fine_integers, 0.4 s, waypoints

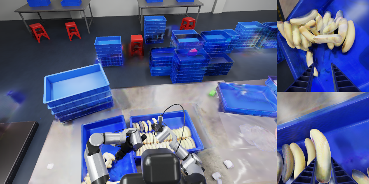R 586 -135 80, 75 4 -66, -14 -97 -22, 31. L 278 225 156, -14 61 -78, 82 -38 -44, 37. Camera -111 71 1253, 70 -4 -71, -7 -100 -1
58559,-13465,7994,-27196,3348,-12205,3056,27783,22535,15575,-21708,-12063,-2460,3701

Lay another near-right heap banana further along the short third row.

58533,-13400,7941,-27175,3383,-12171,1433,19706,23352,12125,-17162,-17571,73,3612
